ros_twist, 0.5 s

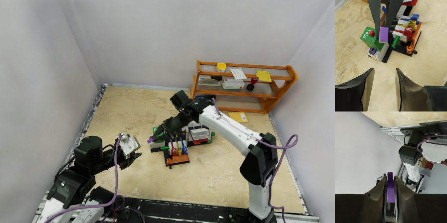R 241 122 216, -23 67 -70, -71 -61 -35, 11. L 177 183 234, 64 -68 -37, -76 -61 -20, 34. Camera -83 53 819, 62 4 -79, 8 -100 2

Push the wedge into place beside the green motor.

right_twist: {linear: {x: 0.001, y: 0.000, z: 0.000}, angular: {x: 0.00, y: 0.00, z: 0.00}}
right_gripper: {position: 0.000}
left_twist: {linear: {x: -0.009, y: -0.036, z: 0.034}, angular: {x: 0.05, y: -0.20, z: -0.07}}
left_gripper: {position: 0.034}
